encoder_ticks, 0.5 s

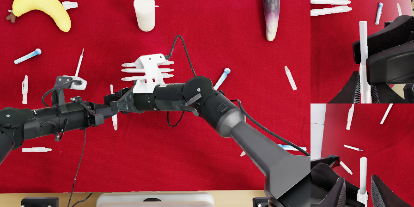R joints 34 118 -70 84 40 -45, 305 92 156, 3 84 -53, 25 -52 -81, 26. L joints -7 98 -39 -80 49 59, 280 99 148, 17 -80 -58, -14 -60 78, 10. Camera 257 -10 853, 5 0 -100, -2 -100 -1
2430,3393,1252,3007,2503,1536,26,1966,3159,1603,1139,2608,2719,10

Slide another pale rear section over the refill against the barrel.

2374,3333,1280,2902,2534,1603,26,1966,3159,1603,1139,2607,2719,0
